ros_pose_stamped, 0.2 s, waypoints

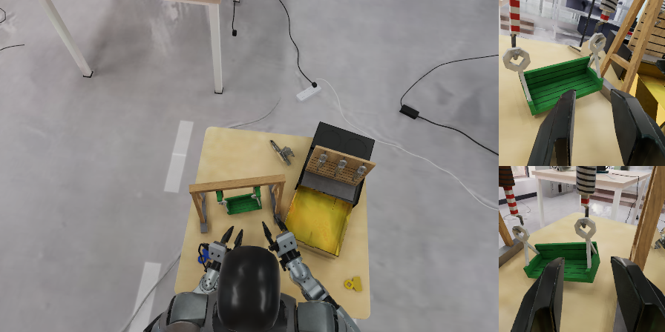R 262 -46 119, 86 51 -6, 52 -86 0, 34. L 231 55 95, 93 -36 0, -35 -91 24, 26. Camera 9 22 1073, 42 1 -91, 7 -100 2
right_pose: {position: {x: 0.2615, y: -0.0460, z: 0.1194}, orientation: {x: -0.701, y: -0.195, z: -0.661, w: 0.183}}
right_gripper: {position: 0.0336}
left_pose: {position: {x: 0.2311, y: 0.0551, z: 0.0952}, orientation: {x: 0.707, y: -0.044, z: 0.673, w: 0.212}}
left_gripper: {position: 0.0263}

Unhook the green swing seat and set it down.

right_pose: {position: {x: 0.2616, y: -0.0460, z: 0.1195}, orientation: {x: -0.701, y: -0.195, z: -0.661, w: 0.183}}
right_gripper: {position: 0.0340}
left_pose: {position: {x: 0.2219, y: 0.0647, z: 0.0925}, orientation: {x: 0.722, y: -0.008, z: 0.667, w: 0.185}}
left_gripper: {position: 0.0265}
